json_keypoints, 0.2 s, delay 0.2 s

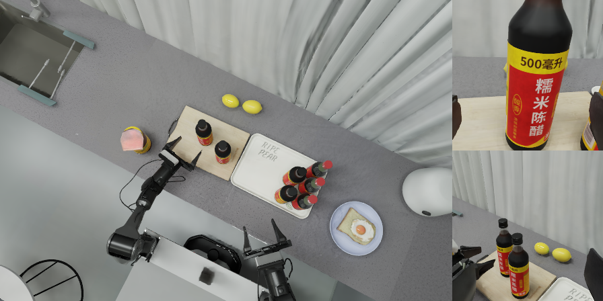R 253 -79 429, 75 64 -15, 65 -76 -1, 79. L 429 277 140, 96 -21 -18, -21 -98 2, 98. Camera 228 19 1418, 19 9 -98, 43 -90 0
{"right": {"points": [163.6, -156.3, 447.4, 221.2, -41.4, 429.4, 285.7, -116.6, 428.6]}, "left": {"points": [313.9, 302.2, 161.6, 417.1, 219.3, 141.8, 441.6, 335.2, 139.0]}}

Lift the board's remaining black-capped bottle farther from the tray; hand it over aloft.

{"right": {"points": [136.9, -147.8, 453.5, 180.1, -25.5, 445.1, 253.9, -92.2, 443.8]}, "left": {"points": [313.9, 302.3, 161.7, 417.1, 219.3, 141.9, 441.6, 335.5, 139.0]}}
